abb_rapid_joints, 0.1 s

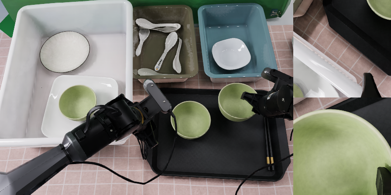R joints 0 89 -54 7 41 19, 334 -280 98, 29 7 -95, -38 -91 -18, 6. L joints -52 88 -76 12 64 1, 256 50 198, 33 -13 -93, -79 -59 -20, 28. Camera -1 -1 882, 43 6 -90, 2 -100 -5
T_ROB_R: MoveAbsJ [-0.5,89.3,-54.3,7.5,41.2,19.0], vmax, fine, tool0;
T_ROB_R: g_MoveTo 6.1;
T_ROB_L: MoveAbsJ [-51.7,88.1,-75.6,12.0,63.5,0.9], vmax, fine, tool0;
T_ROB_L: g_MoveTo 28.2;

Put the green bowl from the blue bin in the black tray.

T_ROB_R: MoveAbsJ [0.7,88.9,-50.3,9.2,35.5,17.5], vmax, fine, tool0;
T_ROB_R: g_MoveTo 0.0;
T_ROB_L: MoveAbsJ [-46.3,86.2,-76.1,10.5,67.7,2.5], vmax, fine, tool0;
T_ROB_L: g_MoveTo 28.4;
